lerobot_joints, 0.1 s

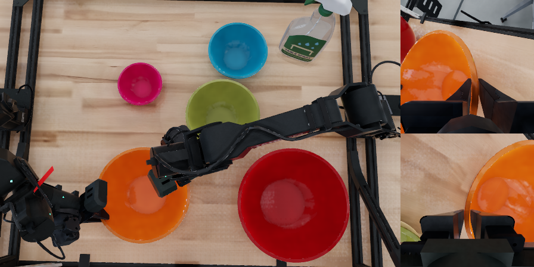R joints 14 123 102 -51 -5 75, -138 8 98, -16 28 -95, -48 82 33, 10. L joints -51 83 39 -4 -20 27, -241 191 96, -27 -65 -71, -42 74 -52, 9. Camera -193 -28 929, 18 0 -98, 2 -100 1
{"right_j1.pos": 14.3, "right_j2.pos": 122.9, "right_j3.pos": 102.0, "right_j4.pos": -50.9, "right_j5.pos": -5.0, "right_j6.pos": 74.9, "right_grip.pos": 12, "left_j1.pos": -51.3, "left_j2.pos": 82.9, "left_j3.pos": 38.7, "left_j4.pos": -4.1, "left_j5.pos": -20.4, "left_j6.pos": 26.7, "left_grip.pos": 11}

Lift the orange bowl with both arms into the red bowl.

{"right_j1.pos": 14.7, "right_j2.pos": 119.4, "right_j3.pos": 103.4, "right_j4.pos": -56.3, "right_j5.pos": -4.7, "right_j6.pos": 75.3, "right_grip.pos": 0, "left_j1.pos": -49.5, "left_j2.pos": 80.7, "left_j3.pos": 44.9, "left_j4.pos": -11.8, "left_j5.pos": -18.6, "left_j6.pos": 28.6, "left_grip.pos": 0}
